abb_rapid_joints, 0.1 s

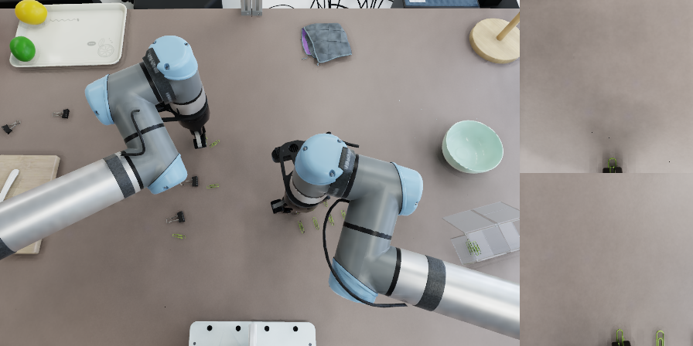R joints 24 -57 92 -83 106 59, 369 -104 14, 0 -1 -100, 25 -97 1, 7. L joints -38 -138 -66 -106 -116 -164, 556 131 13, 0 1 -100, 98 20 1, 7. Camera 181 -11 785, 34 -1 -94, -1 -100 1
T_ROB_R: MoveAbsJ [24.2,-57.3,91.6,-82.7,106.5,58.7], vmax, fine, tool0;
T_ROB_R: g_MoveTo 7.1;
T_ROB_L: MoveAbsJ [-38.5,-137.6,-66.4,-106.0,-116.5,-163.9], vmax, fine, tool0;
T_ROB_L: g_MoveTo 6.9;

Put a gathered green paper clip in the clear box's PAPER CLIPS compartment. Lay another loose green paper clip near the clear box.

T_ROB_R: MoveAbsJ [25.1,-58.5,97.2,-87.3,107.1,58.1], vmax, fine, tool0;
T_ROB_R: g_MoveTo 6.6;
T_ROB_L: MoveAbsJ [-39.3,-137.1,-70.1,-102.9,-117.2,-162.0], vmax, fine, tool0;
T_ROB_L: g_MoveTo 6.4;
